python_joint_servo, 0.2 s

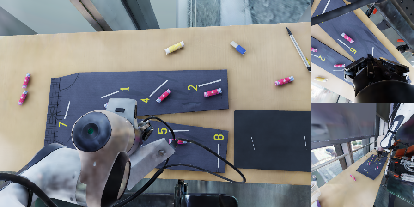R joints 14 22 -13 -139 13 160 -52, 483 0 47, 0 0 -100, -68 73 0, 1. Camera 454 -191 850, 17 18 -97, 5 -98 -17
arm.servo_j([0.250, 0.379, -0.218, -2.427, 0.219, 2.797, -0.907])
arm.gripper.move(0.001)

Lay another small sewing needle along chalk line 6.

arm.servo_j([0.246, 0.418, -0.195, -2.429, 0.239, 2.838, -0.894])
arm.gripper.move(0.000)
